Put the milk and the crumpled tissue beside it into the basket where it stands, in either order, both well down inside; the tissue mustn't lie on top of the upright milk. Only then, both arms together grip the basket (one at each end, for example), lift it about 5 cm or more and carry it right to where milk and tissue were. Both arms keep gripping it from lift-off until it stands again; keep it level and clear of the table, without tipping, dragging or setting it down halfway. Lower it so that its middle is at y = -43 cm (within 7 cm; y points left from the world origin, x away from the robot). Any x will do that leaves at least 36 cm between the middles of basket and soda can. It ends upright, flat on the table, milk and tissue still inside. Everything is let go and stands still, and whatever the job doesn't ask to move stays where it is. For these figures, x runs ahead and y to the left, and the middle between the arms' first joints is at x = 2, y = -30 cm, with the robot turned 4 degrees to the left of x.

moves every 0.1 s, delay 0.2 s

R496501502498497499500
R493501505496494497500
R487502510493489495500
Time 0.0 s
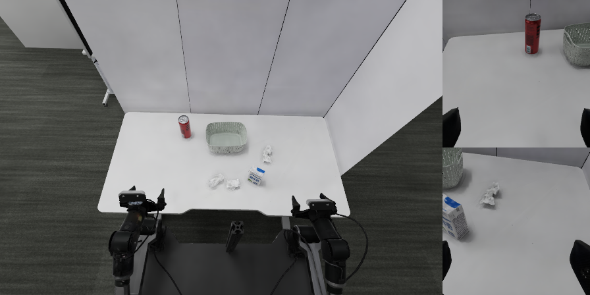C558 R589703321497548588599492507100 L439698324506548587600504491100

R481501513491485493500
R477500518491482492494
R474499521491479492494
R470502527490476493493
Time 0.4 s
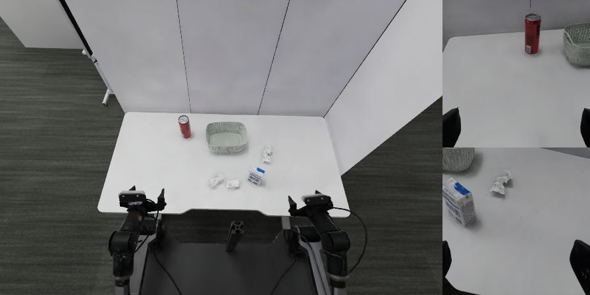C558 R585706323490558581597489520099 L439698324506548587600504491100

R467504532489473493500
R467508535491472495494
R468510536492473497500
R471513537494475499494
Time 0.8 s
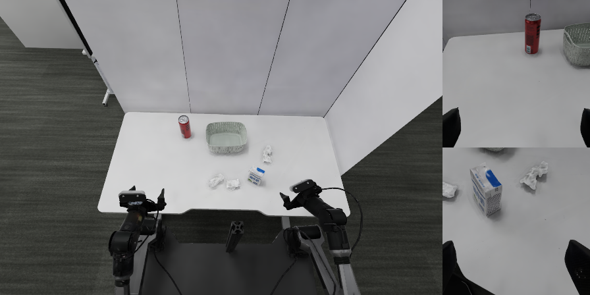C558 R575709331474571565587487548090 L439698324506548587600504491100

R473516538494477500500
R475521538495480501494
R477525539496481502500
R480528536497484502495
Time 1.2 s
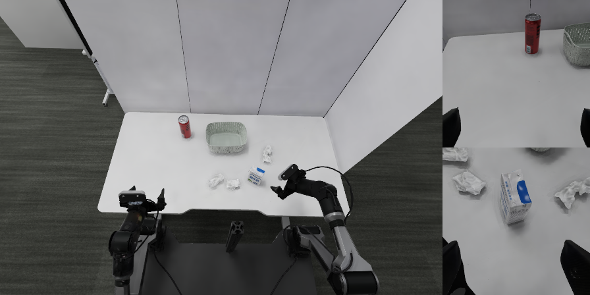C558 R565715342458578546568493573083 L439698324506548587600504491100

R483528533498485502500
R488523525499490502500
R491517520500493501500
R495509512501496501500
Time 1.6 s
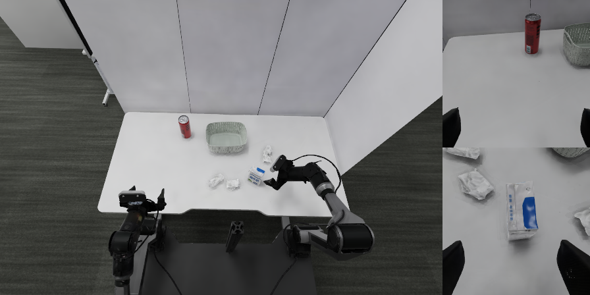C558 R559726352449580532554501584078 L439698324506548587600504491100

R498503508
R499500505
R500499505
R500499504
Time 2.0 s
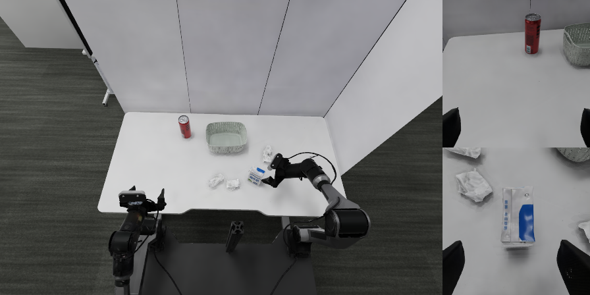C558 R558729355447580528549502587078 L439698324506548587600504491100

R500499504
R500499503
R500499502
hold
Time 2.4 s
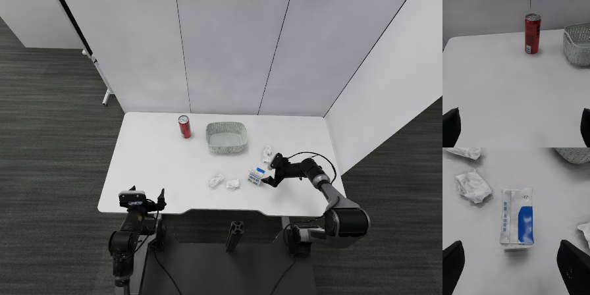C558 R557729355446579529549501587078 L439698324506548587600504491100

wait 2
R495509504
R490518508500501500500
R486524510500502500494
R486525508500501500494
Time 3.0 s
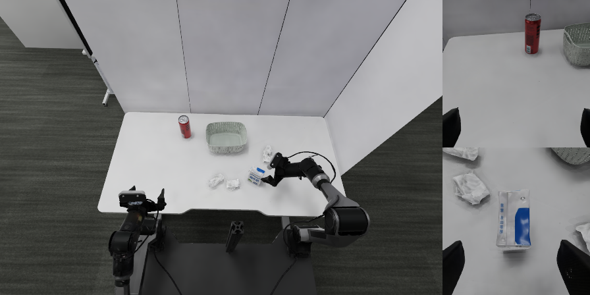C558 R557730357446579529549501587078 L439698324506548587600504491100

R487523505499501500492
R490519503499500500494
R491516501499500500491
R492513499499499500493
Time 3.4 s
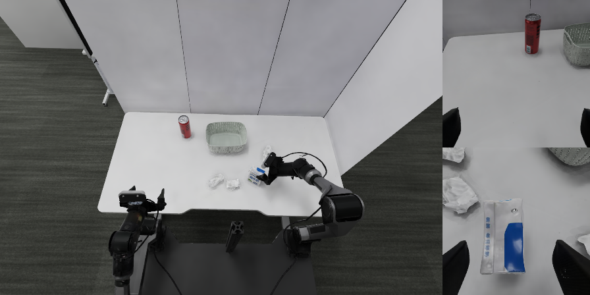C558 R553737361447579532551500586068 L439698324506548587600504491100

R493512498
R494511498
R495510498
R495510498
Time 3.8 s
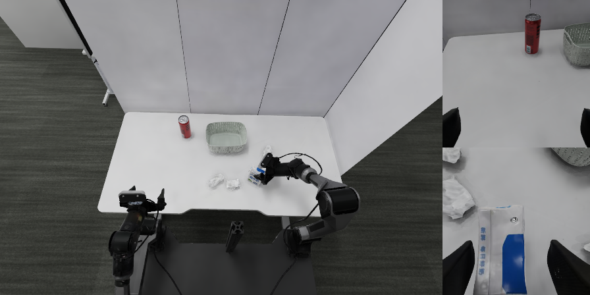C558 R551741363447579532551500586061 L439698324506548587600504491100

R495509498
R496507497499500500494
R498504496499500499494
R499503496499500499489
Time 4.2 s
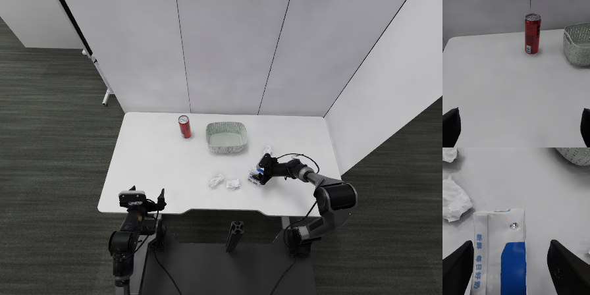C558 R549743364447579531551500586059 L439698324506548587600504491100

R500502495499500500489
R500502495499499500489
R501503496499499500489
R501502497499500500489
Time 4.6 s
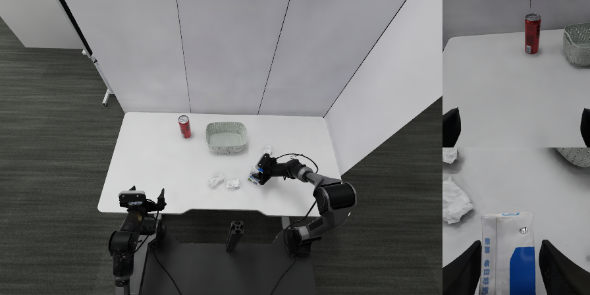C558 R548744363447579531551500586045 L439698324506548587600504491100

R500501497500500500489
R500501497499500500489
R500501497499500500489
R500501498499500500489
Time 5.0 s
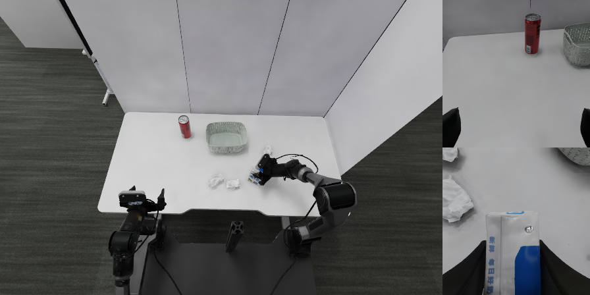C558 R549744363447579531551500586035 L439698324506548587600504491100

R500500498500499500494
R500500498500499500494
R500500498500499500494
R499500498500500500505
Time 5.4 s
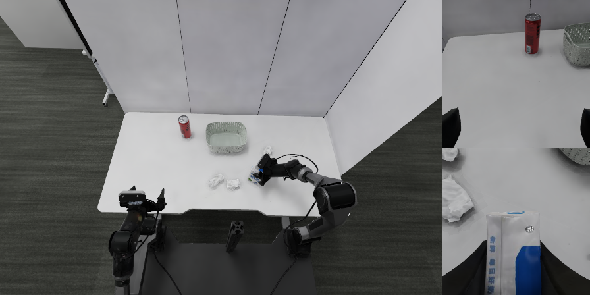C558 R549744363447579531551500586034 L439698324506548587600504491100

hold
hold
hold
hold
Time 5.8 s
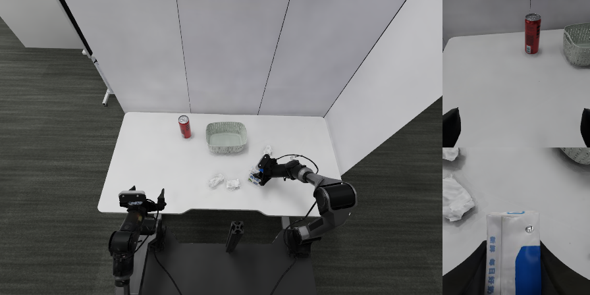C558 R549744363447579531551500586034 L439698324506548587600504491100

R500489501
R499478501
R493460509500506501500
R484444519501511502500
R475432532503519503500
R471429538504525503500
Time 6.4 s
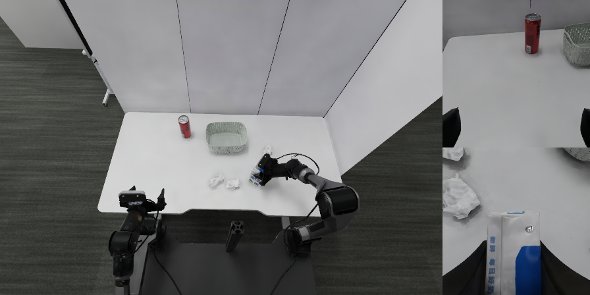C558 R548740362450581530553502584034 L439698324506548587600504491100

R468432543504528503500
R466435547505530503500
R462443553506531504500
R459451556505531504500
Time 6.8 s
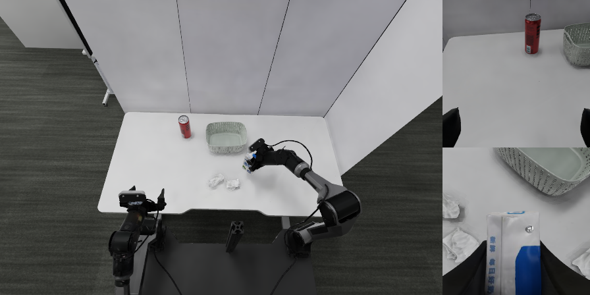C558 R539722372458581541572502569034 L439698324506548587600504491100

R455461559505529504500
R453467561506528504500
R451475561506526504500
R451480560506525504500
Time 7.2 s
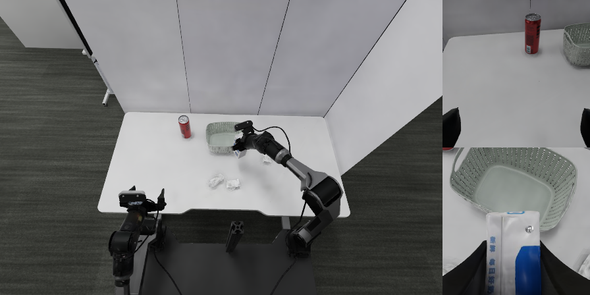C558 R526712389475581553591501542034 L439698324506548587600504491100

R456491554506522504500
R462500547506519504500
R474502534506514503500
R483500525505510503500
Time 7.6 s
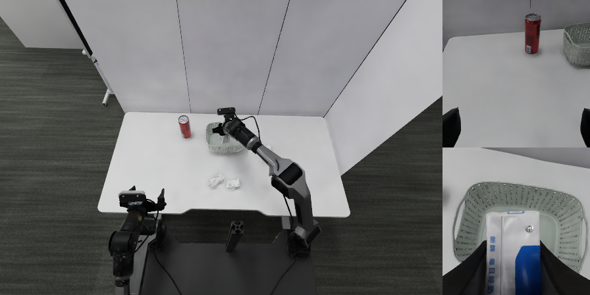C558 R511714407490580559599500516034 L439698324506548587600504491100

R492491515505505503500
R496481510506502503500
R498476508507501503500
R498474507507501504500
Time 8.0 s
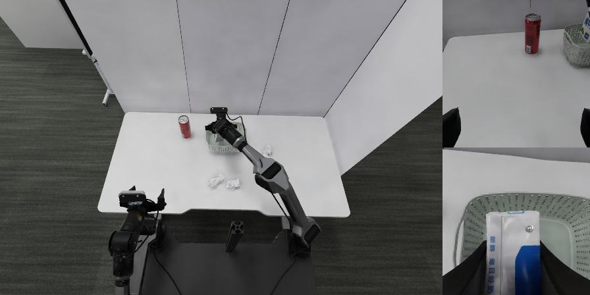C558 R506722413497581559600498507034 L439698324506548587600504491100

R498476507507500504500
R498477506506500504500
R498478506506500503500
R498481505505500503500
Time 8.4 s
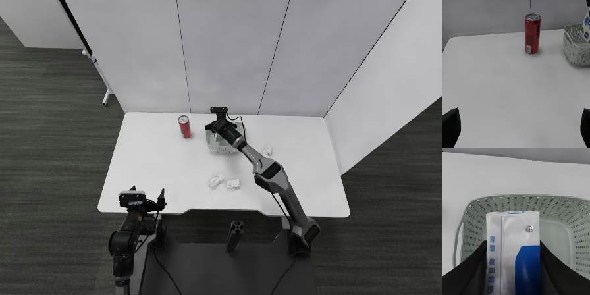C558 R506721414498580560600498506034 L439698324506548587600504491100

R498486503503500502500
R499493501
hold
R500504499
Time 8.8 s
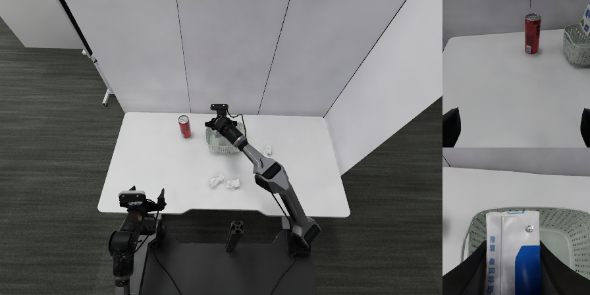C558 R505715415496577564600501505034 L439698324506548587600504491100

R500504499
R500504499
R500504499
R500504499
R500503499
R500503499
R500502500
hold
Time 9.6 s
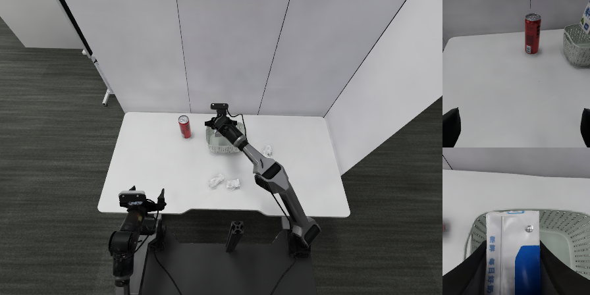C558 R505715415496577564600501505034 L439698324506548587600504491100

hold
hold
hold
R498509500
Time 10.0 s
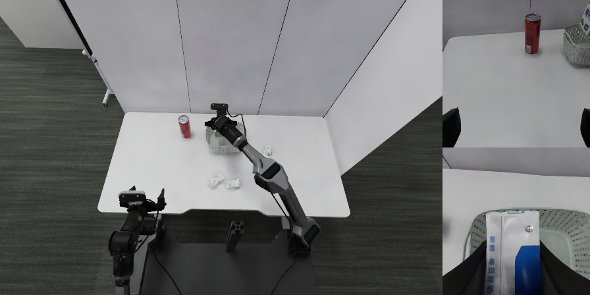C558 R505715415496577563600501505034 L439698324506548587600504491100

R495518501
R492531502499501500500
R489537504499501500500
R492529504
R495530503499501498500
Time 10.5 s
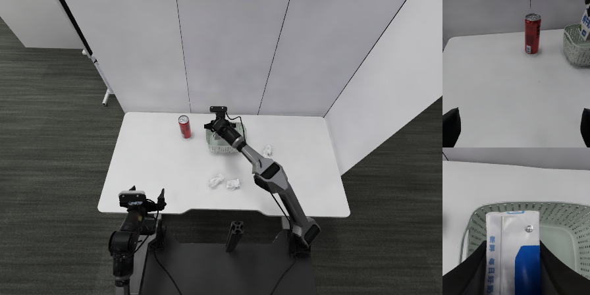C558 R504722415497578562600500505034 L439698324506548587600504491100

R497528503
R497526503500501499500
R497524503
R498521502500500499500
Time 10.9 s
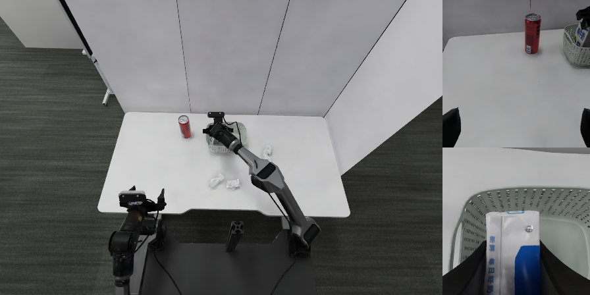C558 R503732415499580560600499504034 L439698324506548587600504491100

R499517502
R500514502
R500511502
R500510502
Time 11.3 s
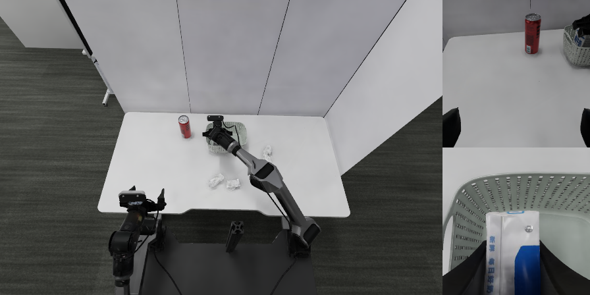C558 R502739415500581559600498504034 L439698324506548587600504491100

R500509503
R500509503
R500509502
R501507502500500499519
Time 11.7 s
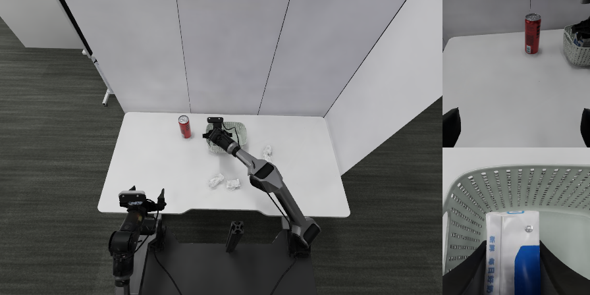C558 R502742415499581559600498504034 L439698324506548587600504491100

R501505502500500499519
R501505501500500499511
R503510500
R504511499
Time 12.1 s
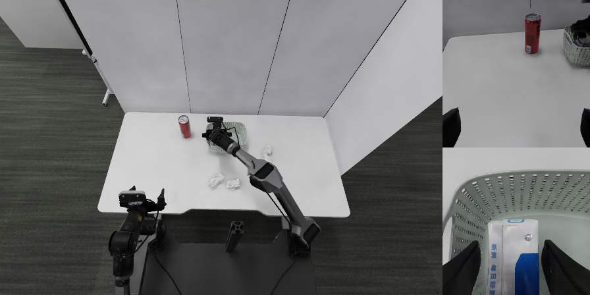C558 R501741416498580560600499504051 L439698324506548587600504491100

R504511499
R503511499
R503509499
R502507500
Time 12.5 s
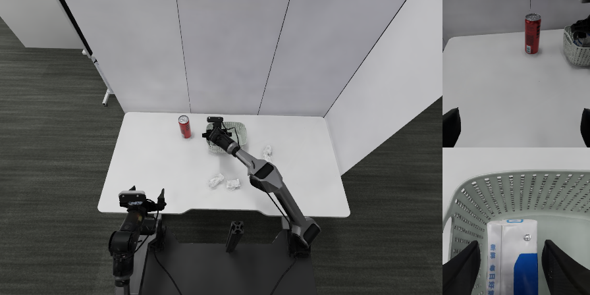C558 R502741416499580560600499504051 L439698324506548587600504491100

R502504500
hold
hold
hold
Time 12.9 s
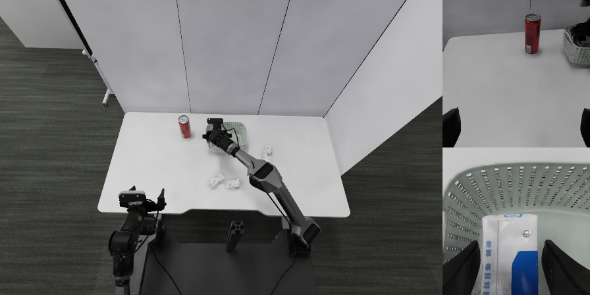C558 R502743416500580559600497504051 L439698324506548587600504491100

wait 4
R500489496
R500478493
R502460486
R503445480
R522452475495502500505
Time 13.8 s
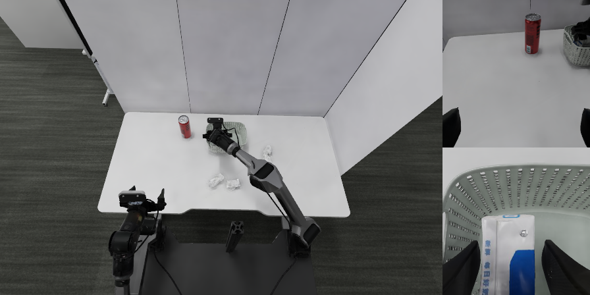C558 R503741415500580560600498504051 L439698324506548587600504491100

R541466473490504500505
R559484475487505500506
R569495479485507500500
R573500481485507501505
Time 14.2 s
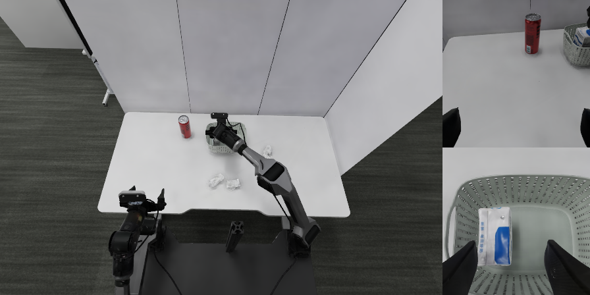C558 R509726408501582557600498502057 L439698324506548587600504491100

R570499482485507502500
R567502482486506502505
R565506482486506502500
R564515481486506502505
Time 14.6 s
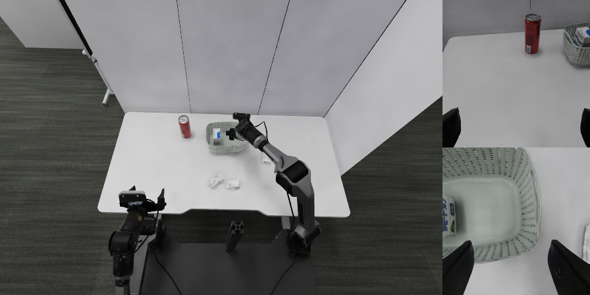C558 R534725402505591542600498492063 L439698324506548587600504491100

R563522481486506502500
R555527483488505502505
R548529486490504502500
R533523490493502503500
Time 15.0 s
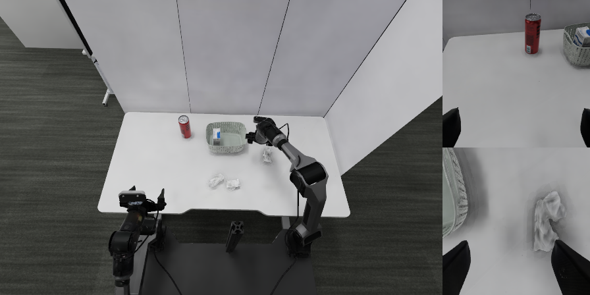C558 R556731395507596527599497485069 L439698324506548587600504491100

R523517493495502503500
R510507496497501502500
R503501498
R499499499
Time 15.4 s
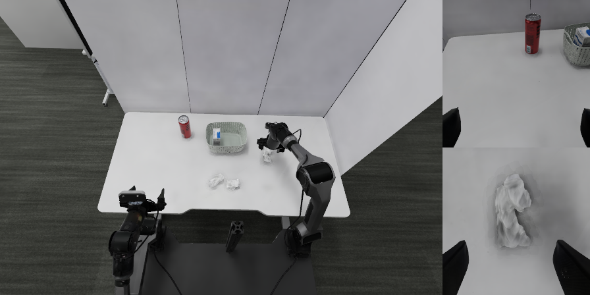C558 R569739391507598518598497481071 L439698324506548587600504491100

R498499499
R498499499
R498499499
R498499499
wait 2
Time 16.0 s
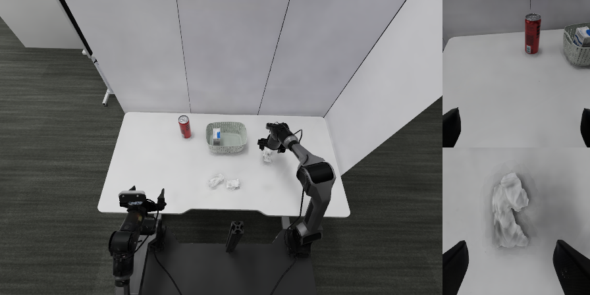C558 R569739391506598518598497481071 L439698324506548587600504491100

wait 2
R500508502
R500516504
R500529507
R500539508
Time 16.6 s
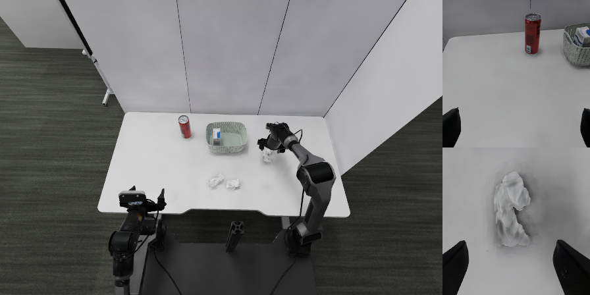C558 R569739391505598518598498481071 L439698324506548587600504491100

R501535506
R501531505500500500495
R502527505500500500495
R501525505
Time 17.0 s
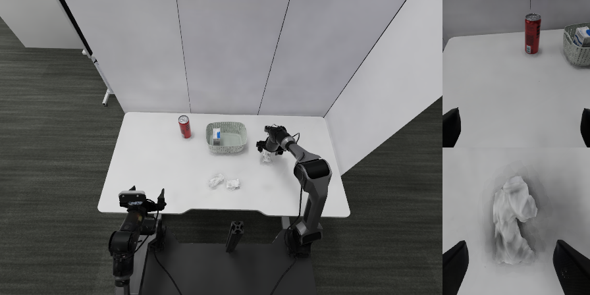C558 R568748393505598518598499481070 L439698324506548587600504491100

R501523503
R501518502
R502515501500500499495
R502514501500500499495
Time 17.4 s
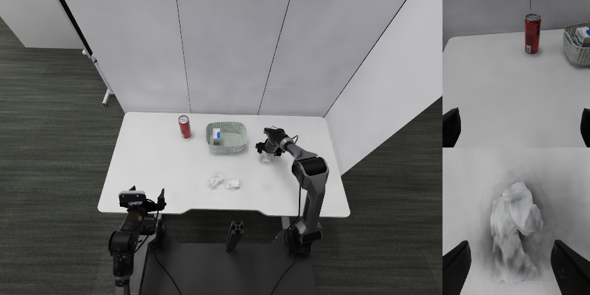C558 R569754395504598518598499481067 L439698324506548587600504491100

R502515501
R502516501
R502516501
R503514501
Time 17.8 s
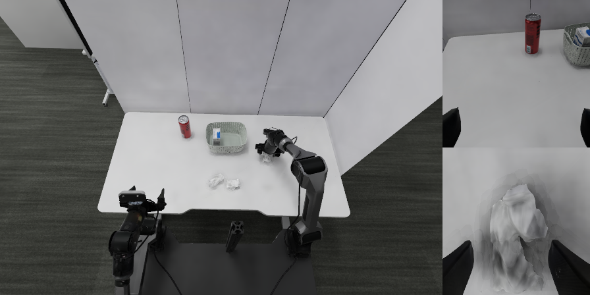C558 R568757395504598518598500481062 L439698324506548587600504491100

R503511500500500499495
R502508499500500499495
R502507499500500499492
R502506499500500499492
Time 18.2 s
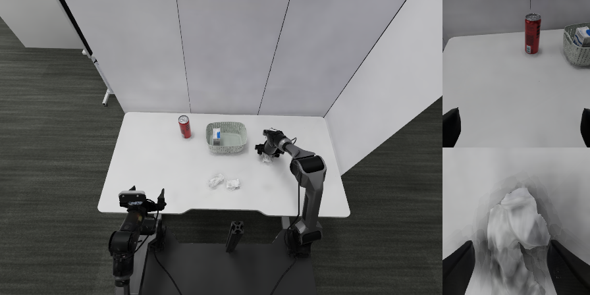C558 R569759396504598518598500481059 L439698324506548587600504491100

R502506499500500499492
R501505499499499499492
R501504499499500499492
R500502500500500499492
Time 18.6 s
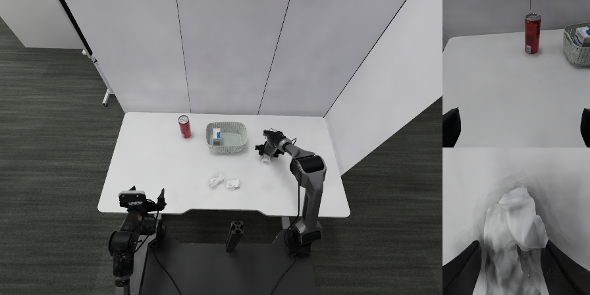C558 R569760395504598518598499481048 L439698324506548587600504491100

R500500500500500500492
R499500500500500500492
R499500500500499500492
R499500500500500500492
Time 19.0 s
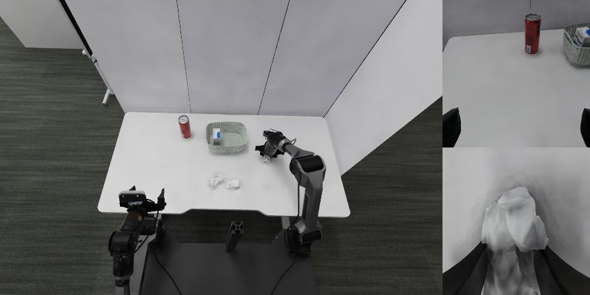C558 R569761395505598518598498481037 L439698324506548587600504491100

R499500500500500500495
R499500500500500500506
hold
hold
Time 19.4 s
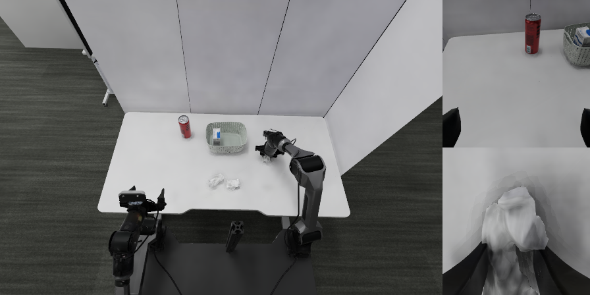C558 R569761395505598518598498481036 L439698324506548587600504491100

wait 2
R500487500
R499475501500499500500
R491455505503491499500
R482439509505484499500
R470433512508475499500
R464433514509471498500
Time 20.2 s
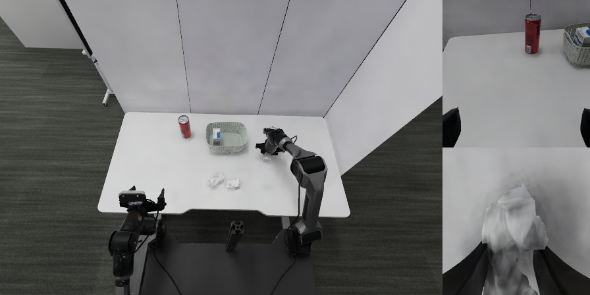C558 R569754397505598520599498485037 L439698324506548587600504491100

R459441515509469498500
R456446516509468498500
R451455518509468498500
R447464519509468497500
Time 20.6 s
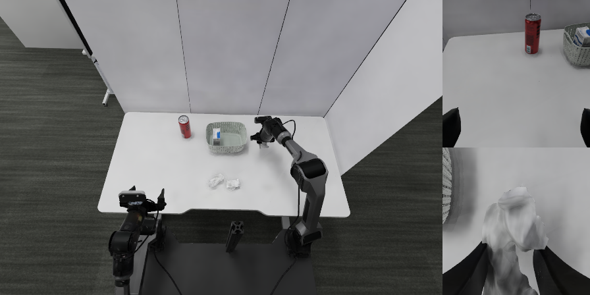C558 R558734404500595531599494516037 L439698324506548587600504491100

R442478521508468497500
R438486522508467497500
R438498522508469497500
R439506521507471497500
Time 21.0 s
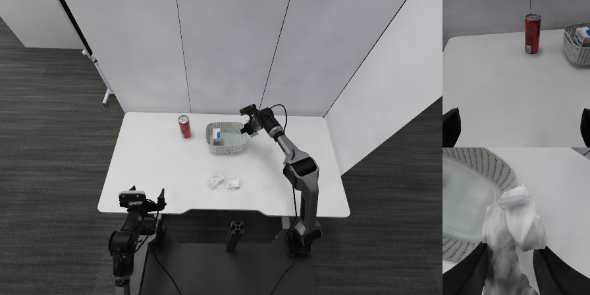C558 R541723413491591540586488549037 L439698324506548587600504491100

R452511515505477498500
R465512509503483499500
R480506503501490500500
R489500500501495501500
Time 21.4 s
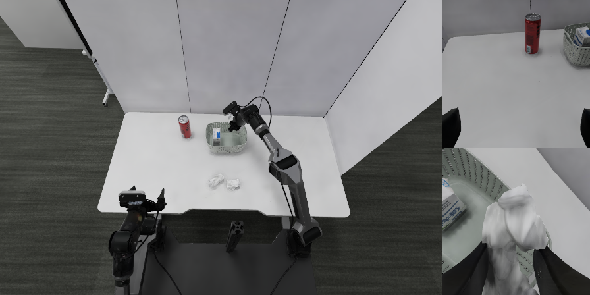C558 R523726421481588543568480571037 L439698324506548587600504491100

R494496497
R496494497
R495493497
R495492498
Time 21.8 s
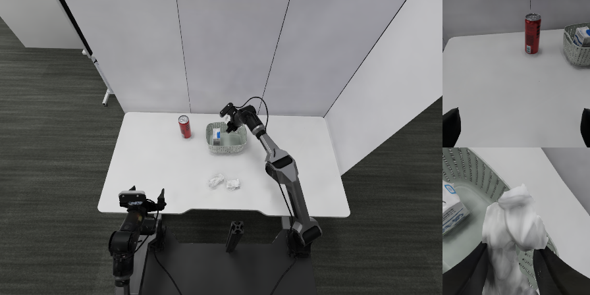C558 R521729422480589542564479574036 L439698324506548587600504491100

R496492498
R497494499
R498497500
hold
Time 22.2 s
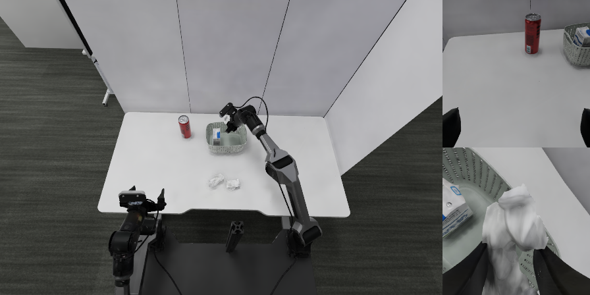C558 R520728422479588542563480575036 L439698324506548587600504491100

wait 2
R500511500498500499500
R500522500496500498500
R501535500494500497500
R501545499493500496500
R502539499494500496500
